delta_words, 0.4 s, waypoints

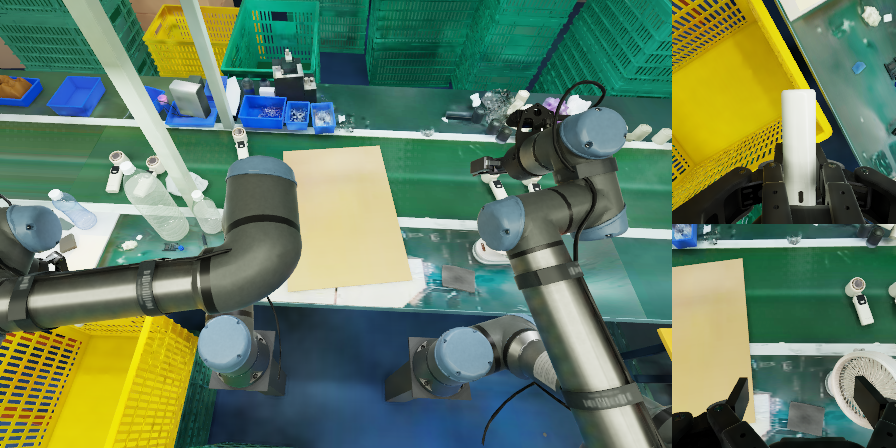R 389 602 514, 0 87 49, 100 1 -2, 88. L -600 726 255, -2 100 2, 52 -1 85, 26. Camera 1023, 2 85 52, 100 -3 0

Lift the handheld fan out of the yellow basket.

L right 99 up 76 away 51 tipnear 1 ccw 21 tipright 1 close 26
